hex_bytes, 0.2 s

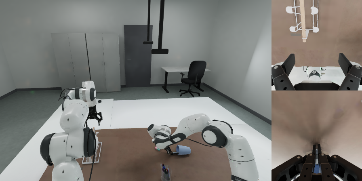R 315 962 960, 57 82 3, -5 0 100, 7. L -324 639 903, 5 99 -15, 99 -3 13, 88. Camera 976, 0 36 93, 100 0 0

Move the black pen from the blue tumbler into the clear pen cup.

8517FE7BD7F980280CFF7800800800800800800012
